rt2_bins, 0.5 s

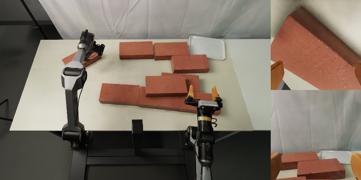R 180 -316 257, 99 -11 9, -11 -99 -3, 100. L 535 305 89, 26 25 -93, -95 24 -20, 100. Camera -177 -5 952, 46 1 -89, -1 -100 -1

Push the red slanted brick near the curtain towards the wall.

0 128 128 128 128 128 128 0 120 131 85 128 139 125 0
